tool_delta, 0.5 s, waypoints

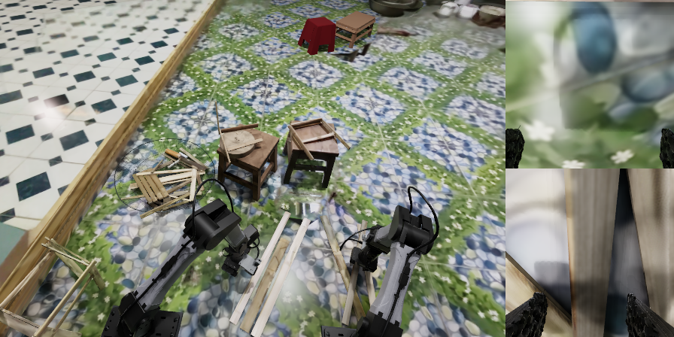R 509 1101 375, -1 100 -3, 90 0 -43, 54. L -33 1073 370, 0 100 1, -47 0 -88, 89. Camera 843, 3 76 65, 100 -3 0

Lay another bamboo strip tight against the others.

R509501514500504501501 L500500500500500500501
